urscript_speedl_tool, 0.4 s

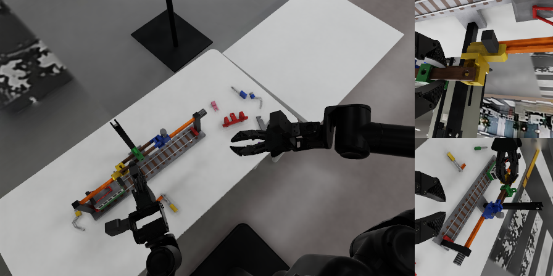R 90 782 307, -81 57 13, 16 1 99, 16. L -254 861 258, -39 31 87, -16 -95 26, 18. Camera 1053, 0 92 39, 100 0 0

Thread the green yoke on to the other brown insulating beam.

speedl(in_tool([0.000, 0.000, 0.000, 0.00, 0.00, 0.00]), a=5) # right
rq_move(204) # right
speedl(in_tool([0.000, -0.004, 0.003, 0.00, 0.00, 0.00]), a=5) # left
rq_move(255) # left
